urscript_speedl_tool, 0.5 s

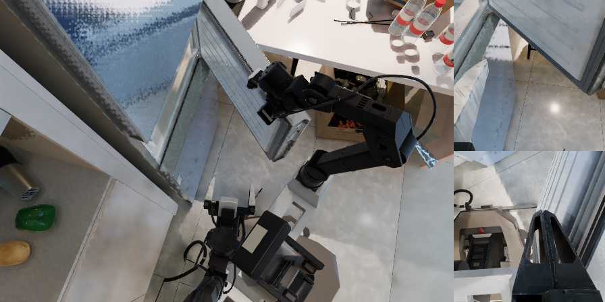R 106 772 378, -34 89 30, 67 0 74, 0. L 14 796 157, 12 21 97, 99 0 -12, 100. Camera 808, 0 95 31, 100 0 0

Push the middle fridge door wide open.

speedl(in_tool([-0.038, 0.132, -0.018, -0.17, 0.04, 0.35]), a=5) # right
rq_move(255) # right
speedl(in_tool([-0.005, -0.014, -0.030, -0.10, 0.00, 0.02]), a=5) # left
rq_move(0) # left
